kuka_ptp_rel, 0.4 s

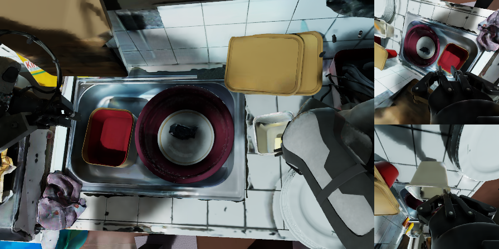R joints 15 2 -19 -142 33 134 -127, 452 -272 221, -4 38 -92, -99 -12 -1, 6. L joints -84 16 91 -126 -40 116 7, 520 263 321, 0 -34 -94, -34 88 -32, 36. Camera 358 -130 916, 24 15 -96, 2 -99 -14

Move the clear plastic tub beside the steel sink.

R: PTP_REL {A1 0.38, A2 -1.41, A3 4.59, A4 -0.75, A5 -24.51, A6 3.68, A7 23.12}
R: GRIP(0.4)
L: GRIP(35.6)
